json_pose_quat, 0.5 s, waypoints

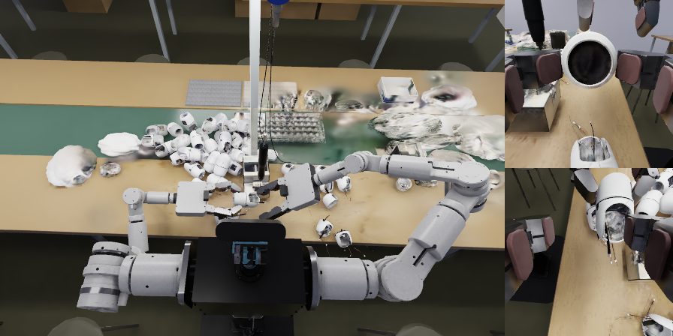R 358 -52 223, -1 66 -75, 100 6 4, 101. L 400 41 178, 6 -99 -10, -100 -6 0, 47. Camera -190 8 1415, 52 -1 -85, 2 -100 2
{"right": {"position": [0.358, -0.052, 0.223], "rotation": [0.241, -0.638, -0.686, -0.254], "gripper": 0.101}, "left": {"position": [0.400, 0.041, 0.178], "rotation": [0.459, 0.540, -0.510, 0.487], "gripper": 0.047}}

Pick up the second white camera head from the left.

{"right": {"position": [0.361, -0.062, 0.219], "rotation": [0.234, -0.661, -0.669, -0.245], "gripper": 0.092}, "left": {"position": [0.398, 0.053, 0.178], "rotation": [0.461, 0.539, -0.509, 0.487], "gripper": 0.031}}
